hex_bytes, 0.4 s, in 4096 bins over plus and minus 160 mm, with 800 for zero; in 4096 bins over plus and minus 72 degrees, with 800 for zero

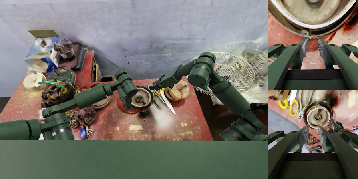R 111 623 413, -41 87 26, -59 -4 -80, 27. L -52 795 360, 2 100 1, 56 0 -83, 26. Base. Head 0 58. Camera 811, 0 85 53, 100 0 0

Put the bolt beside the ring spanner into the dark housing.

800800800800800800A9D805800808800800800D1D800800800800800
